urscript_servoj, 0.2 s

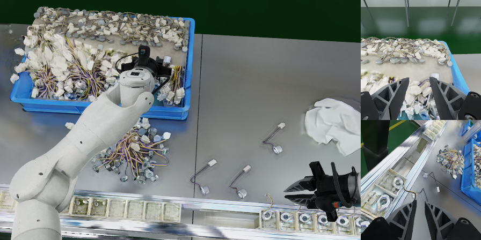R joints -140 -14 142 -105 32 -32 83, 294 -305 203, 5 69 -72, 81 39 43, 12. L joints 28 -67 -29 -71 -82 33 46, 693 104 189, 83 -4 -56, -5 -100 0, 33. Camera 95 -32 1041, 42 3 -91, 7 -100 0
servoj([-2.4501, -0.2487, 2.4714, -1.8388, 0.5547, -0.5602, 1.4555]) # right
rq_move(216) # right
servoj([0.4832, -1.1758, -0.5143, -1.2398, -1.4341, 0.5745, 0.7949]) # left
rq_move(151) # left

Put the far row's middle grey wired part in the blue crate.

rq_move(217) # right
servoj([0.5629, -1.1311, -0.6464, -1.4208, -1.4827, 0.6427, 0.9971]) # left
rq_move(148) # left
